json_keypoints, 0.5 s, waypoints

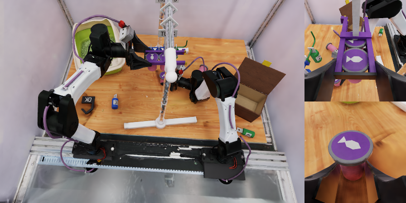R 407 -17 26, 34 94 -5, 94 -34 0, 40. L 310 63 332, 5 -100 0, -100 -5 0, 64. Camera -193 27 921, 46 2 -89, 6 -100 1
{"right": {"points": [366.3, -129.7, 32.2, 379.2, -6.9, 25.7, 435.2, -27.3, 25.6]}, "left": {"points": [304.3, 182.8, 332.4, 268.5, 60.8, 332.4, 352.4, 65.1, 332.0]}}

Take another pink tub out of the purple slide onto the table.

{"right": {"points": [364.8, -131.2, 33.1, 367.2, -4.2, 26.6, 446.1, -33.6, 26.6]}, "left": {"points": [304.1, 182.9, 332.4, 276.4, 61.3, 332.3, 343.9, 64.7, 332.0]}}
